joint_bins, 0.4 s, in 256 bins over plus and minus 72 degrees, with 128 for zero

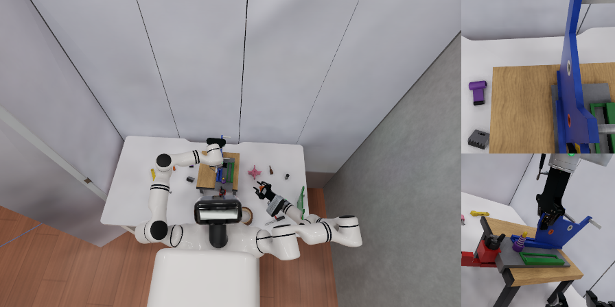R joints 17 53 9 106 -111 -41 -46, 323 -168 219, 66 67 -35, 73 -46 50, 28. L joints -92 -86 -33 -68 -83 74 114, 425 42 214, 27 -1 -96, -3 -100 0, 8. Camera -178 -48 1465, 48 2 -88, 6 -100 0

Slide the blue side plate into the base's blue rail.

128 128 128 128 128 128 128 128 129 130 128 120 129 128 122 0
